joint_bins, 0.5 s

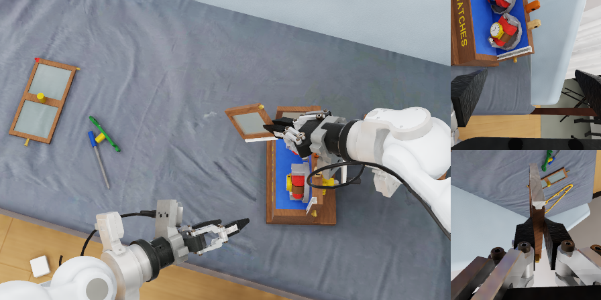R joints 5 53 -55 92 -104 34 12, 502 98 329, 18 76 -63, -88 41 24, 10. L joints 83 -21 3 -124 -103 -7 0, 333 117 273, 64 -62 -46, 0 -59 80, 82. Camera 85 59 1417, 31 9 -95, 27 -96 0

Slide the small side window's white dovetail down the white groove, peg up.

158 126 92 132 108 131 154 0 139 106 152 142 199 98 142 215
